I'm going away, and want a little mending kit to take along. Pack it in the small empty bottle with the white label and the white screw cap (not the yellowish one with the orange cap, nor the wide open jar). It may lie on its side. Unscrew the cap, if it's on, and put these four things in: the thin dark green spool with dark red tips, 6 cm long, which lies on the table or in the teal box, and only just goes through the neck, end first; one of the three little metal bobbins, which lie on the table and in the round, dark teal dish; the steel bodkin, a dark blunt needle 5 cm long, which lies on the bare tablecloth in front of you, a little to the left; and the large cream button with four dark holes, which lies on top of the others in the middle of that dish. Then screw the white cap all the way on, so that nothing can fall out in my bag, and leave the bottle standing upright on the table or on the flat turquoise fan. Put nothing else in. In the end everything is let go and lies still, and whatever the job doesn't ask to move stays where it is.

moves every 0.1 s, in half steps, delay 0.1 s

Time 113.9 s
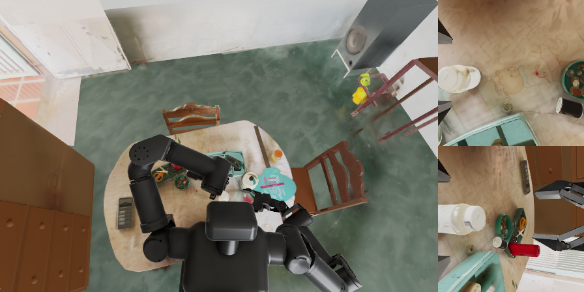C565 R532770296409534525526500597078e621733208 L502752302500600498534502594062e442664314

hold
hold
hold
hold
hold
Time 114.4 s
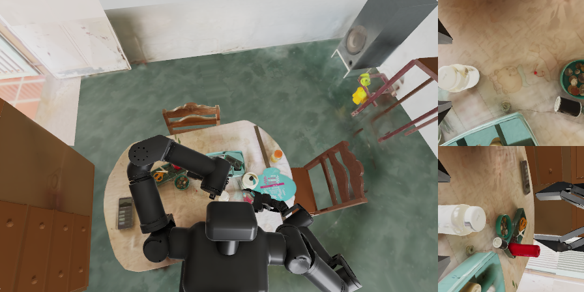C565 R532770296409534525526500597078e621733208 L502752302500600498534502594062e442662313

hold
hold
hold
hold
hold
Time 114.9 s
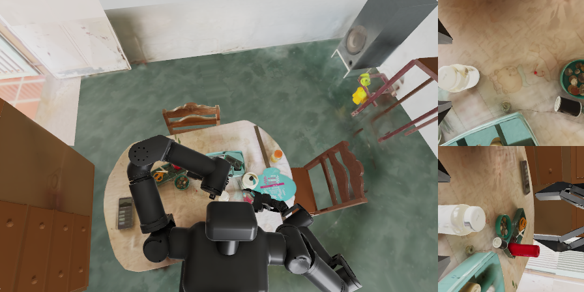C565 R532770296409534525526500597078e621733208 L502752302500600498534502594062e442662313

hold
hold
hold
hold
hold
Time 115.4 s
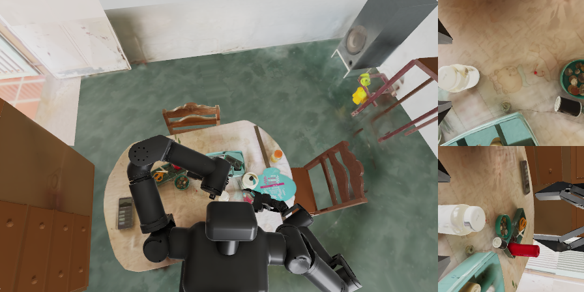C565 R532770296409534525526500597078e621733208 L502752302500600498534502594062e442662313

done
